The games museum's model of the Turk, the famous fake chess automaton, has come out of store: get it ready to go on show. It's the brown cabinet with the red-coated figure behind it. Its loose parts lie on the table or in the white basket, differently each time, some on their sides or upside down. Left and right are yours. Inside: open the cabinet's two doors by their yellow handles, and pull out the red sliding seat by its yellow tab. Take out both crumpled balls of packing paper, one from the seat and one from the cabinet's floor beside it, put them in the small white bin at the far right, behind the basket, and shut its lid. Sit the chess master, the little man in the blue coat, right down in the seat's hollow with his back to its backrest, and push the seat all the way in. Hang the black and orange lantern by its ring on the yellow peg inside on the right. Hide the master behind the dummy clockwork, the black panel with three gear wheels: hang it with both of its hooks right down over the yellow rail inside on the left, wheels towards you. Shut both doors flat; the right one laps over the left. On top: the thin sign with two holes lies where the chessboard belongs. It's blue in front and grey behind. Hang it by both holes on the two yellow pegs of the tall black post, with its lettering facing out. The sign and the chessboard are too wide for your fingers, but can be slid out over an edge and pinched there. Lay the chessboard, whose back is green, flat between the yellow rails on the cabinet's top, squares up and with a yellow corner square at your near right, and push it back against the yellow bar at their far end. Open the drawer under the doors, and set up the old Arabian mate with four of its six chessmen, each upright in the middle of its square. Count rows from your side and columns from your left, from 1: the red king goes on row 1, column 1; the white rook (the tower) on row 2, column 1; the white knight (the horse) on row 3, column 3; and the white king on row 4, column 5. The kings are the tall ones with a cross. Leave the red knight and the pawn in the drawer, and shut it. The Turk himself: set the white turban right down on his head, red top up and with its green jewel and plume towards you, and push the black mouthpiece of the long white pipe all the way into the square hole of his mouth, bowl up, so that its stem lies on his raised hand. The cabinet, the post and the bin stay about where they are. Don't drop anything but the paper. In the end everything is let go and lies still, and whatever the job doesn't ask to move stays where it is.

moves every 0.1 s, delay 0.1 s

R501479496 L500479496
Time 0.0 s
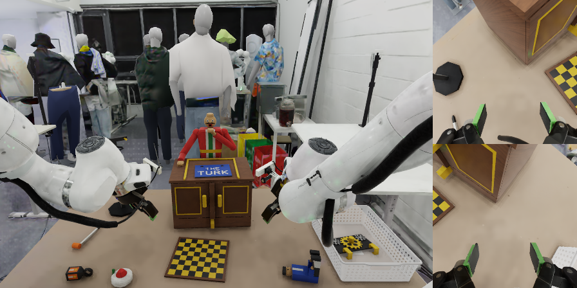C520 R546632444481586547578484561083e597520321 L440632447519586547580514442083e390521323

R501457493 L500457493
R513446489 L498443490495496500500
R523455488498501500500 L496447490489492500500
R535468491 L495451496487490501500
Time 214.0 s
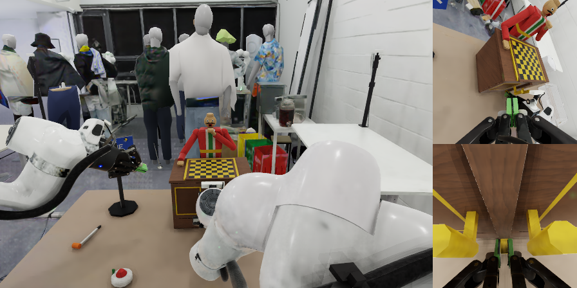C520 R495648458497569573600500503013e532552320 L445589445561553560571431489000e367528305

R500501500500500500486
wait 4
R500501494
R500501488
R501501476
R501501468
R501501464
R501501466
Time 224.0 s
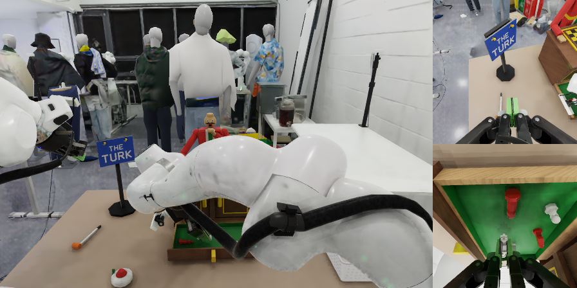C520 R490646436547588501497500600010e531557345 L401577439513569571598500481000e395540276

R492485501
R498495501
R502503501
R500502501
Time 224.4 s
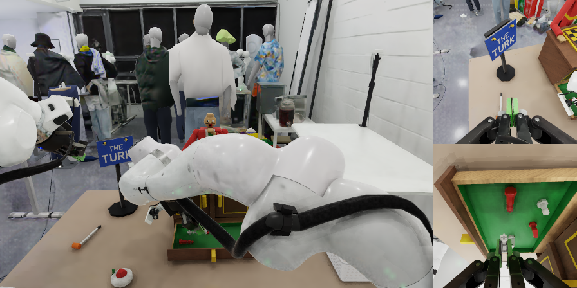C520 R487641436548588501497501600010e531558346 L401577439513569571598500481000e395540276

hold
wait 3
R491485488494500509490
R482469475488500518490
R482457472486501524490
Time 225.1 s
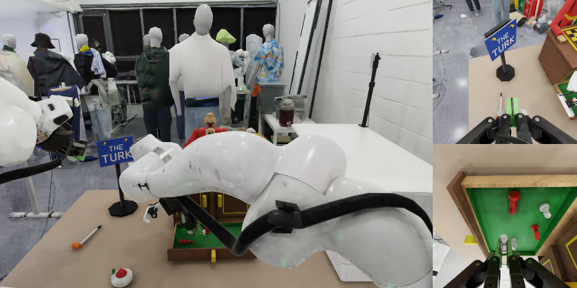C520 R482636431536593494496508600010e535553346 L401577439513569571598500481000e395540276

R487461477487500523490
R492471492491500523490
R497469502494501523490
R507467514497502525490
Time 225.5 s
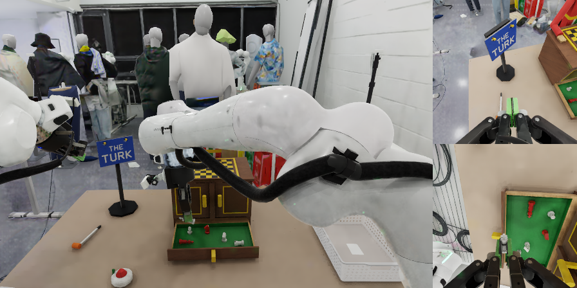C520 R478619427502598480492520598010e549539346 L401577439513569571598500481000e395540276

R511468521499502525490
R514472527500502525490
R515473529500503524490
R519474534500504524490
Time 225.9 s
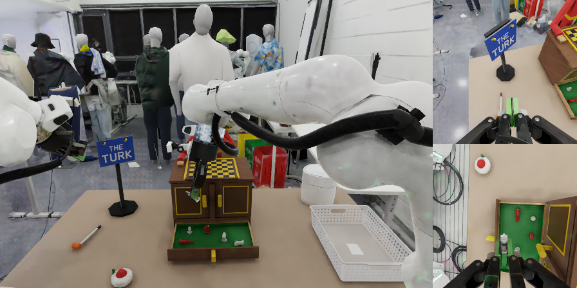C520 R483606437470593480489518598010e563530347 L401577439513569571598500481000e395540276

R520476536500504524490
R518480541501504525490
R514482543502504525490
R511485546504504524490
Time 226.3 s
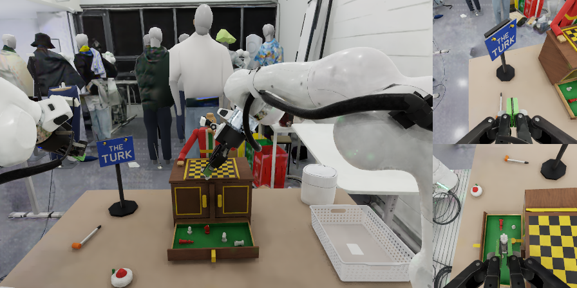C520 R491595454437576484491513599010e571528352 L401577439513569571598500481000e395540276

R509487548505504523490
R508489549506504523490
R509490549506504524490
R505503530503502515490
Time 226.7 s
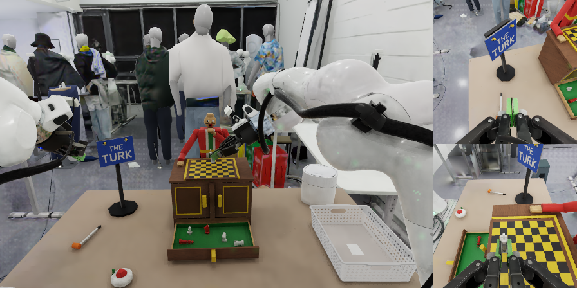C520 R497589474414551495495502600010e569532360 L401577439513569571598500481000e395540276

R500516512501500506490
R494516501
R498511502501501502490
R502505501
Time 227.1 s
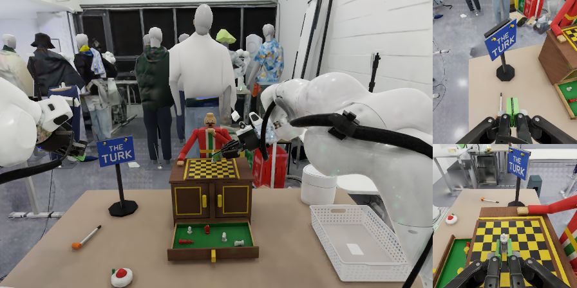C520 R497594480409542497496499600010e566537366 L401577439513569571598500481000e395540276

R500503500
hold
hold
hold
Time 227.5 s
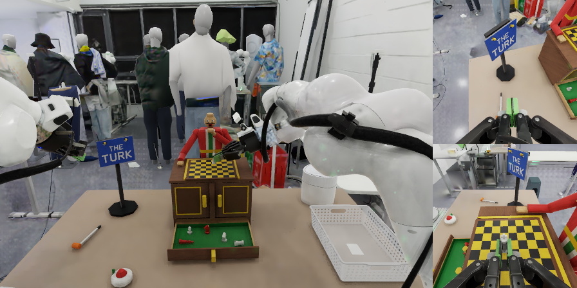C520 R497595480409541498497499600010e566537366 L401577439513569571598500481000e395540276

hold
R500506500
R500512500
R500513500
R500510500
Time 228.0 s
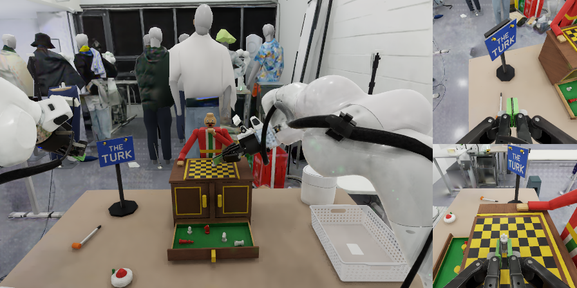C520 R497598480409541497497499600010e566538367 L401577439513569571598500481000e395540276

R500505500
R500505500
R499503500
hold
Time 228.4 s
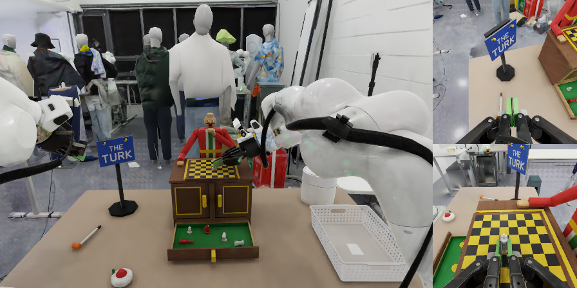C520 R497601480409541497497499600010e565538367 L401577439513569571598500481000e395540276

R500500500500500499514
R500500500500500499511
R500500499499500500511
hold
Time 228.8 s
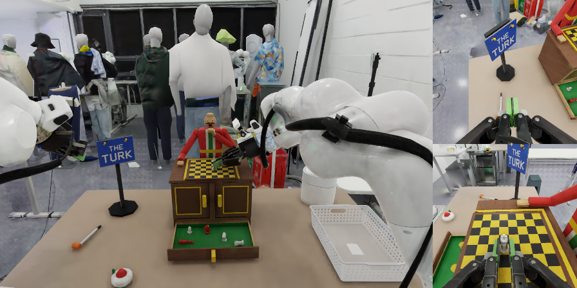C520 R497601480409541497497499600020e565538367 L401577439513569571598500481000e395540276

hold
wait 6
R510496500
R518492501
R516493500
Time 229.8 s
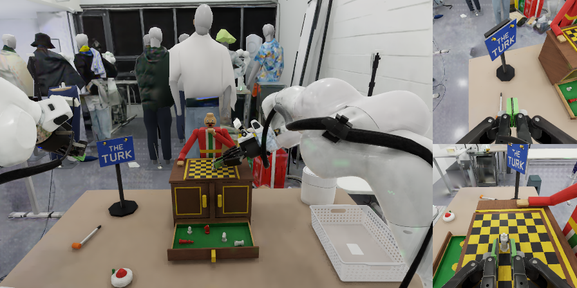C520 R499600481409541497497500600021e565538367 L401577439513569571598500481000e395540276

R511495498
R508498498
R512495499
R511495499
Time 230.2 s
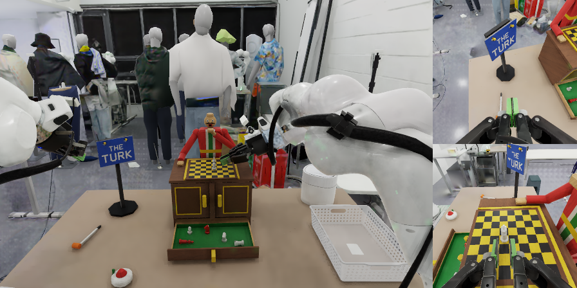C520 R505597481409541497497500600021e567537367 L401577439513569571598500481000e395540276

R507498499
R506499499
R507498499
R508497499
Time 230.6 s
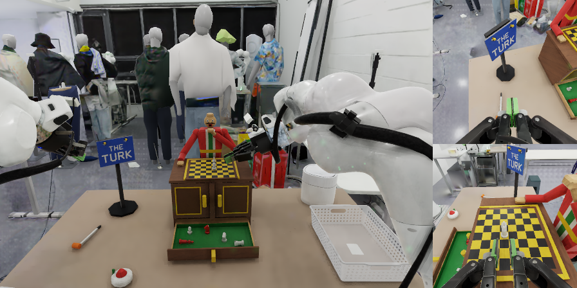C520 R508596481409541497497500600021e569536367 L401577439513569571598500481000e395540276

R506498499
R503499499
hold
hold
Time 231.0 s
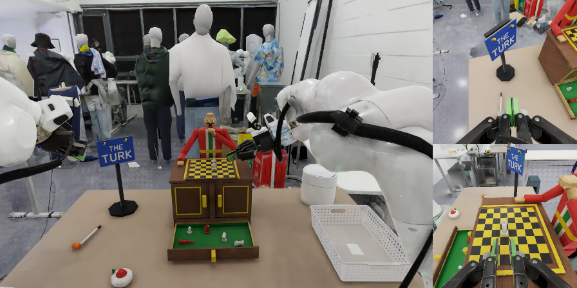C520 R510595481409541497497500600021e570536367 L401577439513569571598500481000e395540276

hold
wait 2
R500502480503494491500
R500503460505487482500
R497499451507486479500
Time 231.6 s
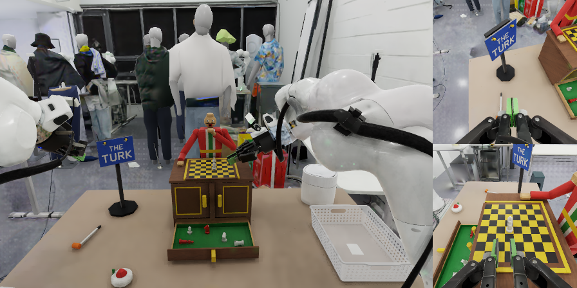C520 R510596475413549492490498599021e570534364 L401577439513569571598500481000e395540276

R499501456508487480500
R500506460510487480500
R499503464512488480500
R497502469514489481500
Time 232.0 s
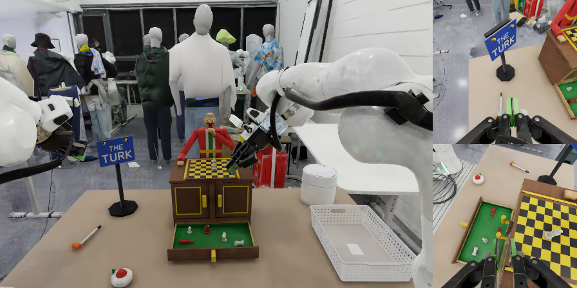C520 R509597455437576485465490593021e579526351 L401577439513569571598500481000e395540276

R498504471515488481500
R497513477515487482500
R495520479515486482500
R493534484516484482500
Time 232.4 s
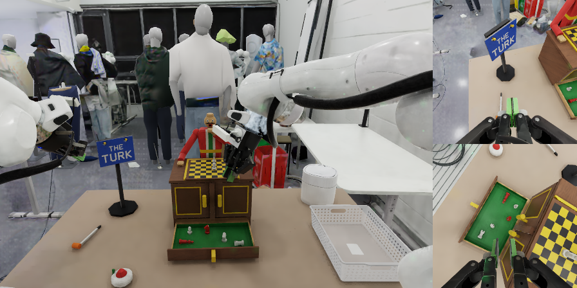C520 R508602444463593493443483580021e589522345 L401577439513569571598500481000e395540276

R490541486517483483500
R492547490516482484500
R493548493515482484500
R495539495514482483500
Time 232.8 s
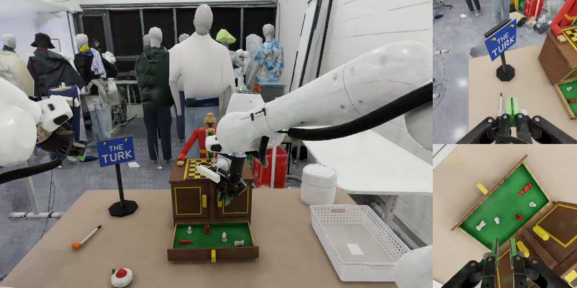C520 R505618439484599506421483560021e586522343 L401577439513569571598500481000e395540276

R497532495513482481500
R501527499509487485500
R503527504506492490500
R503521506504495494500
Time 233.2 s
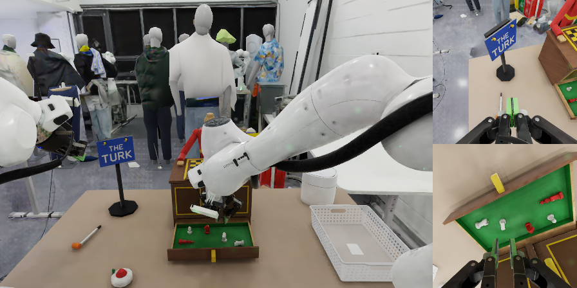C520 R504632437505598520407497538021e576524341 L401577439513569571598500481000e395540276

R501515504503496496500
R500505502
R500502502e493502496
Re495501497
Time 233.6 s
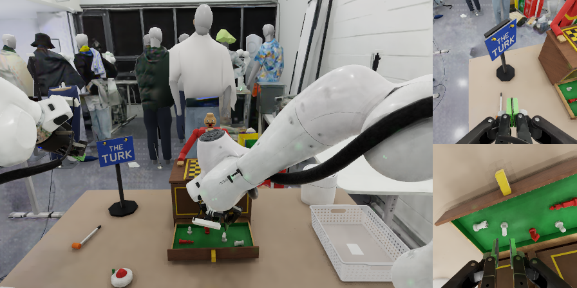C520 R505638438509597524406500533021e570525340 L401577439513569571598500481000e395540276

hold
hold
hold
hold
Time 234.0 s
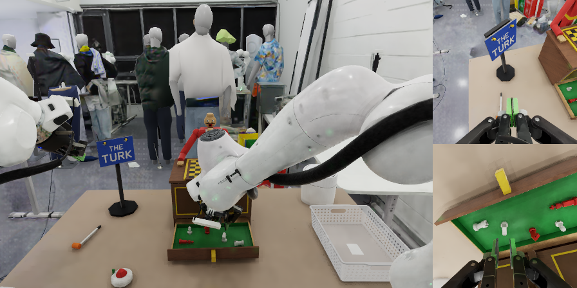C520 R505638438508597524406500533021e569526339 L401577439513569571598500481000e395540276

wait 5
R502514504
R503529508
R502525506
R499514503
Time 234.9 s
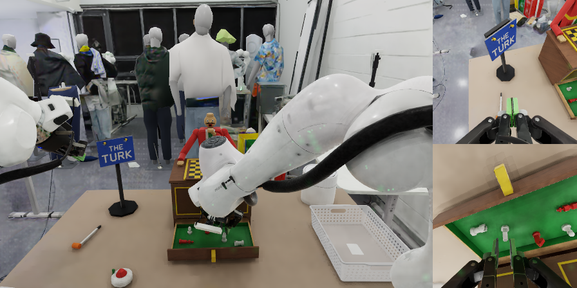C520 R506645440509597524406500533021e564528340 L401577439513569571598500481000e395540276

R499506500
R503511503
R500512503
R498506500
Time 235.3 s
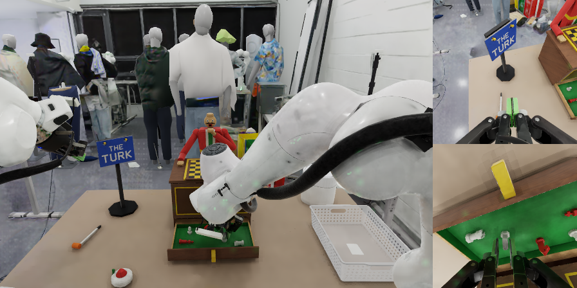C520 R506649441509597524406500533021e560530340 L401577439513569571598500481000e395540276

hold
R500498500499499500479
R500499500499499500479
R500499499499500500481
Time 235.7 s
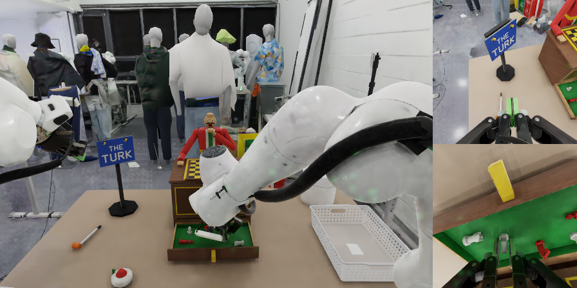C520 R506650441509597524406500533014e559530340 L401577439513569571598500481000e395540276

R500500499500500500491
R500500499500500500491
R500500499500500500491
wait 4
R500495500
R500490500
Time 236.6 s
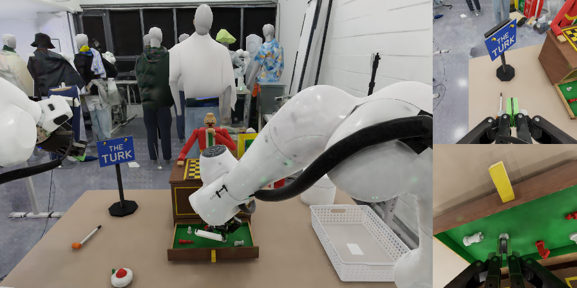C520 R506650441508597524406500533009e560530340 L401577439513569571598500481000e395540276

R500484497
R499481494
R498477492
R499473493
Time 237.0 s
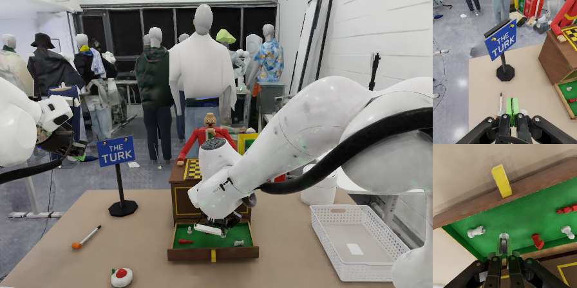C520 R505643439508597524405500533009e564528340 L401577439513569571598500481000e395540276

R500483496
R501495499
R501503501
hold
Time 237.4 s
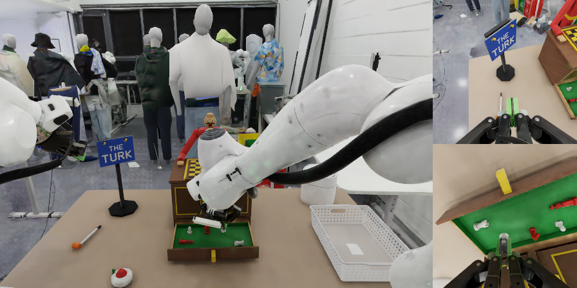C520 R505638438509597524406500533009e569526339 L401577439513569571598500481000e395540276

hold
hold
R492478505
R484457510
R480443512499499499491
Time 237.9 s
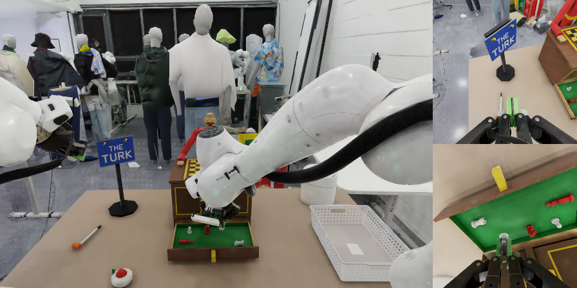C520 R503633440508597524406500533009e569526339 L401577439513569571598500481000e395540276

R483448511
R485453515500498499491
R486452520
R491453526500497500491
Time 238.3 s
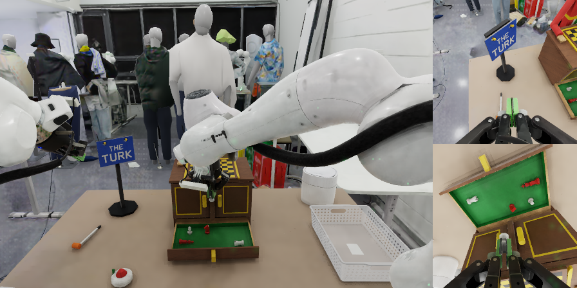C520 R495610445508597524405500531009e567526340 L401577439513569571598500481000e395540276

R494455530499495499491
R494464537499496499491e465520513
R490469542499497500491e459528522
R485484547500497499491
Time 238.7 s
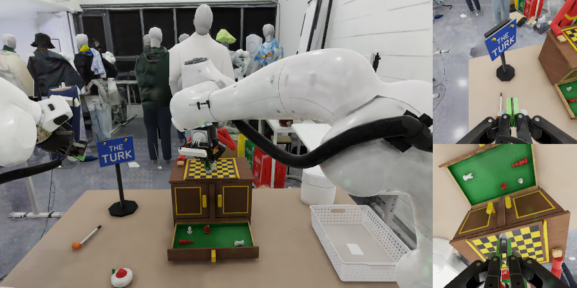C520 R493592459506597525403500526009e558532345 L401577439513569571598500481000e395540276

R487494550
R492509533
R495518512
R496516497
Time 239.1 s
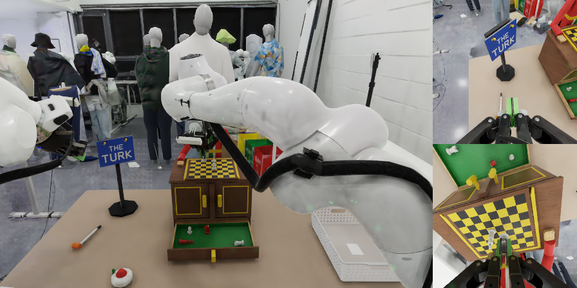C520 R489593475507597524403501524009e547545358 L401577439513569571598500481000e395540276

R499511500
R502505503
R500502502
hold
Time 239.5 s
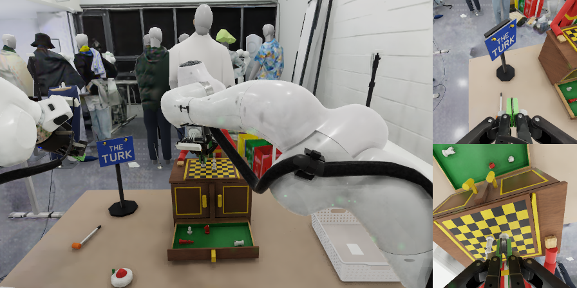C520 R488596475507597524403501524009e546545357 L401577439513569571598500481000e395540276

hold
hold
hold
hold
hold
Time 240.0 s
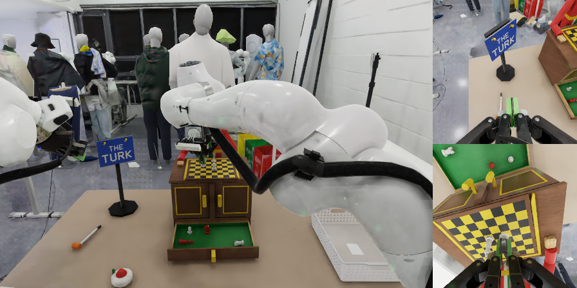C520 R488596475507597524403501524009e546545357 L401577439513569571598500481000e395540276

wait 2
R500506500500499501491
R500512500
R501513500
R500509499
R500505499
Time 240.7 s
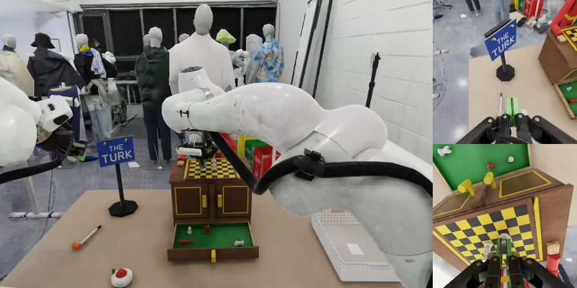C520 R488601475506597524403500523009e546545356 L401577439513569571598500481000e395540276

R501505499
R500503499
hold
R500500499500500500514
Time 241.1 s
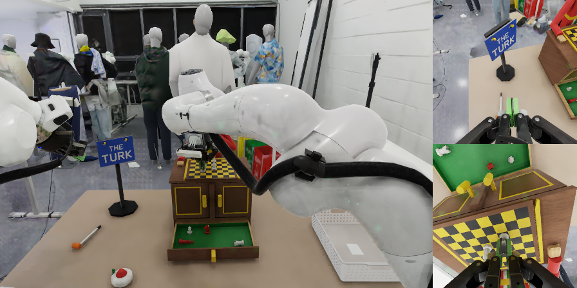C520 R488602475506597524403500523009e546545356 L401577439513569571598500481000e395540276

R500501499500500500511
R500500499500500500511
R500500500
hold
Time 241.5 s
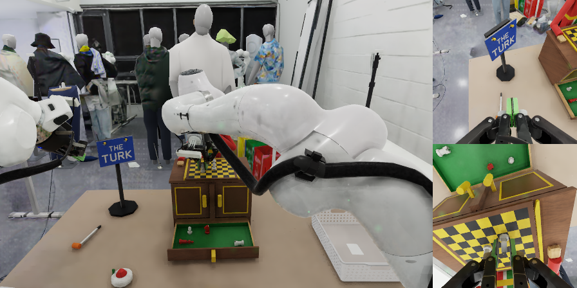C520 R488602475506597524403500523020e546545356 L401577439513569571598500481000e395540276

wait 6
R500490497
R499480495
R499467490
R499462489
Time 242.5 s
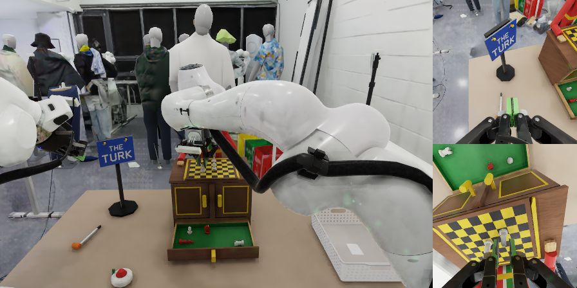C520 R488595474505597525403500523020e547544356 L401577439513569571598500481000e395540276

R499477493
R500494497
R501505502
hold
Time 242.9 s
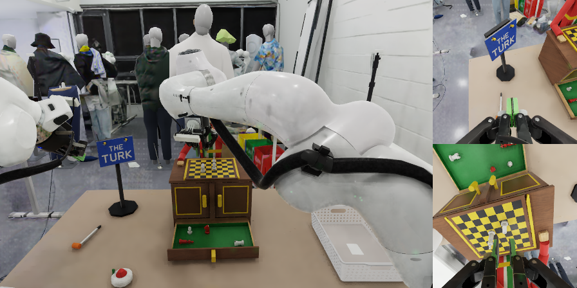C520 R488589472506597524403500523020e548543355 L401577439513569571598500481000e395540276

hold
hold
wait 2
R505508480503509496500
R510516461507518493500
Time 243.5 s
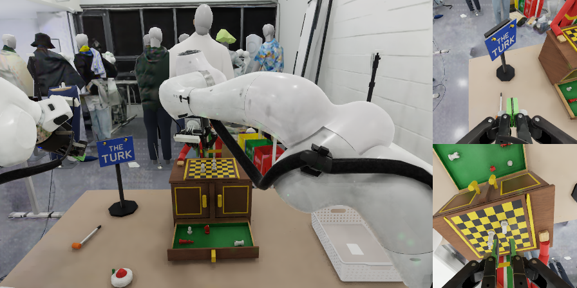C520 R489589471509596525404501529020e548542352 L401577439513569571598500481000e395540276

R514525450508524493500
R520528456506527496500
R529530468504528498505
R526531467504528498505
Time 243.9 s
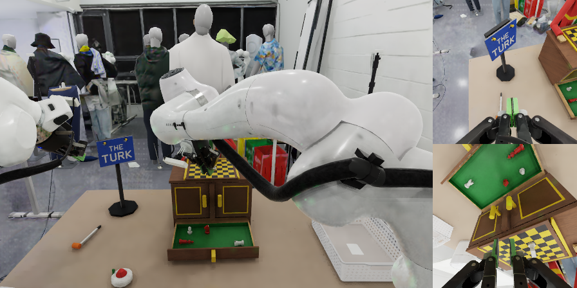C520 R495599454525593527420505559020e548537338 L401577439513569571598500481000e395540276

R525531465504526498506e499498473
R526531467504525498500
R524534469505526499500
R522538471505527499500
